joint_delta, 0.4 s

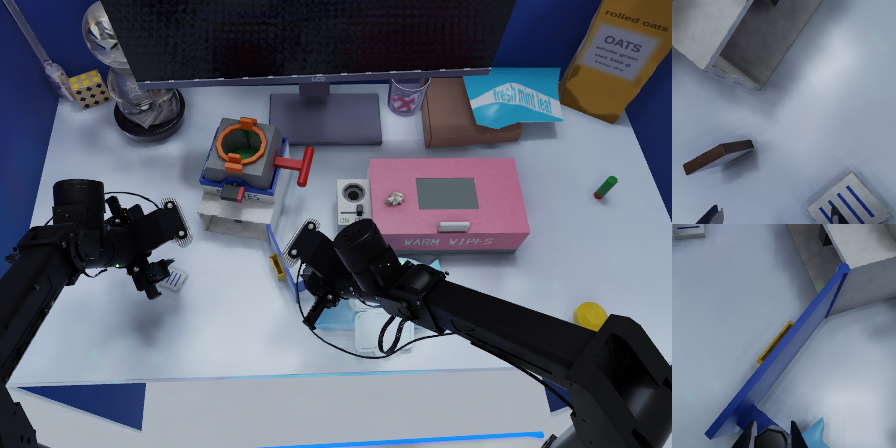R joints 44 98 60 -5 -8 -11, 323 28 80, 40 59 -70, 83 -56 0, 17. L joints 5 95 64 -33 20 68, 384 269 71, 41 -33 -85, -88 -39 -27, 53. Camera 7 20 851, 46 -5 -89, -6 -100 2

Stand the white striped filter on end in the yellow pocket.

R500500500500500500485 L412507550399348573501
